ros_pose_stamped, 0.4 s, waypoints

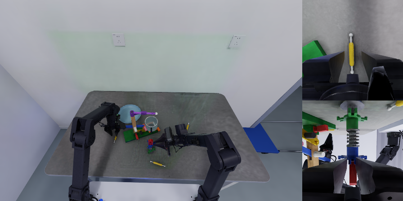R 279 -58 105, -7 96 -26, -100 -7 1, 14. L 372 234 38, -25 -1 -97, 14 99 -4, 31. Camera -75 -39 849, 70 1 -71, 2 -100 0
right_pose: {position: {x: 0.2788, y: -0.0585, z: 0.1046}, orientation: {x: -0.580, y: 0.541, z: 0.449, w: 0.413}}
right_gripper: {position: 0.0135}
left_pose: {position: {x: 0.3716, y: 0.2336, z: 0.0376}, orientation: {x: -0.072, y: -0.990, z: 0.012, w: 0.123}}
left_gripper: {position: 0.0314}

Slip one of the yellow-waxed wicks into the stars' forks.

right_pose: {position: {x: 0.2787, y: -0.0584, z: 0.1046}, orientation: {x: -0.578, y: 0.543, z: 0.447, w: 0.414}}
right_gripper: {position: 0.0000}
left_pose: {position: {x: 0.3853, y: 0.2274, z: 0.0371}, orientation: {x: -0.054, y: -0.990, z: -0.006, w: 0.130}}
left_gripper: {position: 0.0325}
